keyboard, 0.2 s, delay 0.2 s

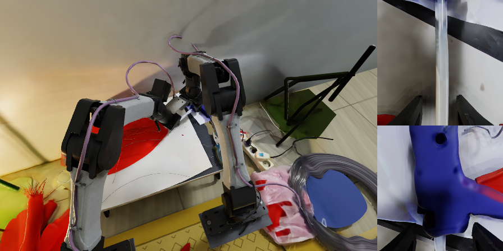R 25 664 611, 4 100 5, 76 0 -65, 50. L -55 670 529, 33 86 38, 75 0 -66, 31. Camera 693, 0 80 61, 100 -1 0

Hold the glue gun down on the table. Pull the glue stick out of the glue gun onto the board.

R> x12 L> r1 x1
